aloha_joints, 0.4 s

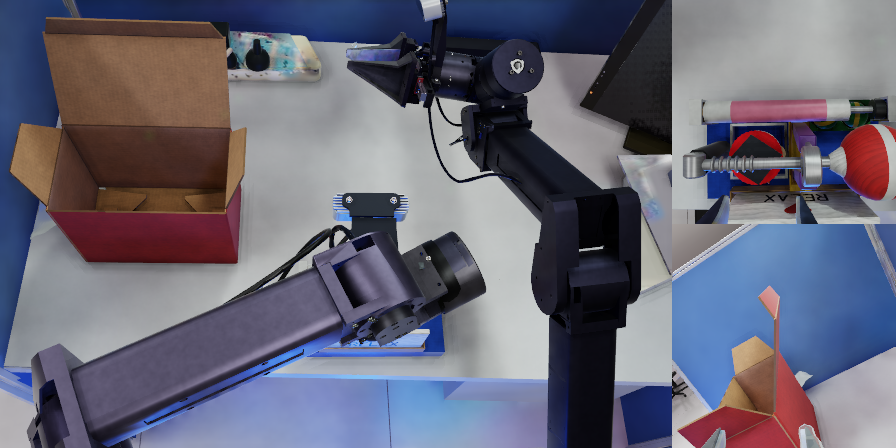R joints 9 140 104 63 -77 57, 522 -61 245, 6 99 12, 86 1 -51, 35. L joints -66 121 120 -76 -26 -62, 260 -70 179, 47 -1 -88, 1 -100 1, 33. Camera 6 4 868, 43 -5 -90, -1 -100 5
[-1.144, 2.114, 2.087, -1.329, -0.455, -1.087, 0.37, 0.150, 2.443, 1.820, 1.101, -1.339, 0.999, 0.40]

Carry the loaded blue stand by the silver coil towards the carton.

[-1.180, 2.195, 2.188, -1.386, -0.457, -1.131, 0.36, 0.150, 2.443, 1.820, 1.101, -1.339, 0.999, 0.41]
